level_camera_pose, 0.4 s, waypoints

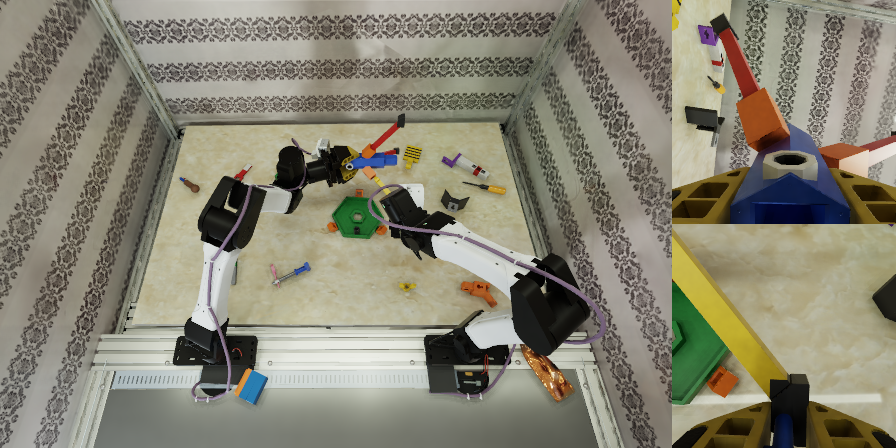R 168 839 478, 10 76 65, 99 -8 -6, 17. L 32 798 638, 96 -4 28, -8 -99 14, 38. Camera 966, -2 87 49, 100 2 0
R542710369510576565599492494017 L508699409596496528492401514038

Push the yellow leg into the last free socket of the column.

R542710369510576565599492494011 L508699409596496528492401514000
